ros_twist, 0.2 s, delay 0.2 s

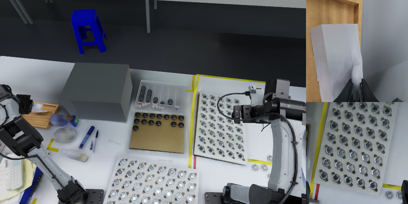R 279 -374 305, 45 2 -89, 2 -100 -1, 98. L 453 711 114, 56 18 -81, 83 -7 56, 8. Camera -102 -20 943, 57 3 -82, 3 -100 -2

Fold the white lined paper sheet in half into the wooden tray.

right_twist: {linear: {x: 0.000, y: 0.000, z: 0.000}, angular: {x: 0.00, y: 0.00, z: 0.00}}
right_gripper: {position: 0.098}
left_twist: {linear: {x: -0.013, y: -0.004, z: -0.102}, angular: {x: 0.03, y: 0.31, z: 0.00}}
left_gripper: {position: 0.000}
